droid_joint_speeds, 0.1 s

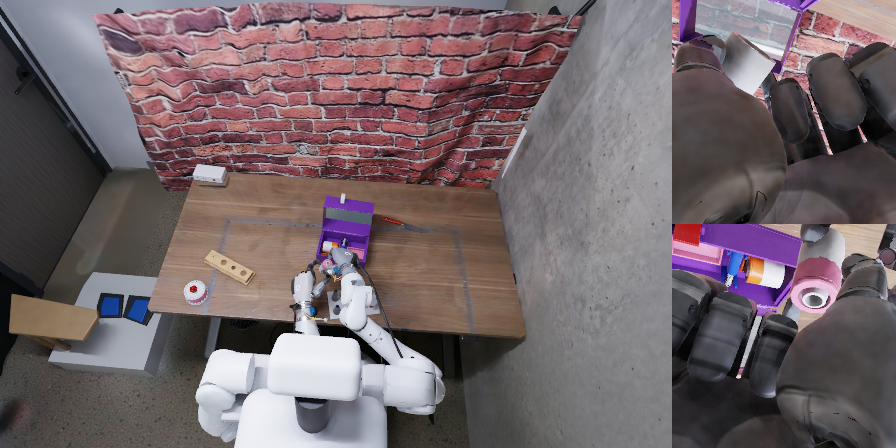R joints -45 -24 -50 -133 -76 -60 55, 478 19 170, 10 33 -94, -95 32 1, 46, tips -65 -136 235, -61 -192 236, -28 -144 134, -8 -148 132, 10 -153 129. L joints 75 14 37 -111 41 23 48, 479 33 136, 74 -46 -49, 63 73 26, 35, tips -69 144 219, -69 190 220, -32 146 135, -10 144 129, 6 152 117. Camera -191 -40 1440, 56 3 -83, 8 -100 2

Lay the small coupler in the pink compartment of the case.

[0.00, 0.01, 0.00, 0.00, 0.01, -0.01, 0.01, 0.45, 0.000, 0.000, 0.000, 0.000, 0.000, 0.000, 0.000, 0.000, 0.000, 0.000, 0.000, 0.000, 0.000, 0.000, 0.000, 0.00, 0.00, -0.01, 0.00, -0.01, -0.01, 0.00, 1.00, 0.000, 0.000, 0.000, 0.000, 0.000, 0.000, 0.000, 0.000, 0.000, 0.000, 0.000, 0.000, 0.000, 0.000, 0.000]
